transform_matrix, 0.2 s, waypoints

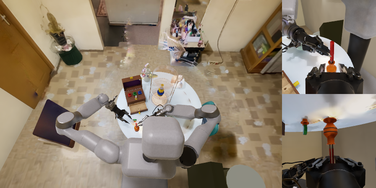R 267 86 119, -43 88 -20, -90 -43 1, 13. L 295 147 129, -43 -77 -47, -87 49 0, 39. Camera -93 43 1331, 48 2 -88, 5 -100 0
right matrix: 0.077 -0.901 -0.428 0.267 -0.180 -0.435 0.882 0.086 -0.981 0.009 -0.195 0.119; gripper: 0.013
left matrix: -0.237 -0.869 -0.434 0.295 -0.410 0.495 -0.766 0.147 0.881 -0.003 -0.474 0.129; gripper: 0.039

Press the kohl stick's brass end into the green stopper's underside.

right matrix: 0.076 -0.900 -0.429 0.267 -0.180 -0.436 0.882 0.086 -0.981 0.010 -0.195 0.112; gripper: 0.011
left matrix: -0.237 -0.869 -0.434 0.295 -0.411 0.494 -0.766 0.147 0.880 -0.003 -0.474 0.129; gripper: 0.040
